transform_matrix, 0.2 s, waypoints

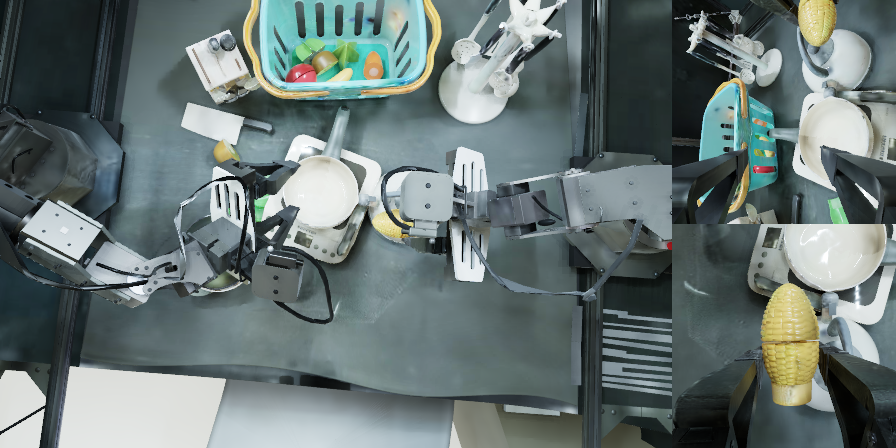R -60 -91 155, -4 56 -83, 100 1 -5, 33. L -29 66 180, 56 -59 -59, -71 2 -70, 61. Camera -131 9 724, 11 0 -99, 7 -100 1
right matrix: 0.016 0.999 -0.045 -0.060 0.828 0.012 0.560 -0.091 0.560 -0.046 -0.827 0.155; gripper: 0.033
left matrix: -0.427 -0.713 0.556 -0.029 -0.807 0.023 -0.590 0.066 0.408 -0.701 -0.585 0.180; gripper: 0.061

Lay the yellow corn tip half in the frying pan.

right matrix: 0.057 0.997 -0.048 -0.034 0.817 -0.019 0.576 -0.066 0.574 -0.072 -0.816 0.160; gripper: 0.000
left matrix: -0.428 -0.713 0.556 -0.022 -0.802 0.017 -0.597 0.045 0.416 -0.701 -0.579 0.179; gripper: 0.062
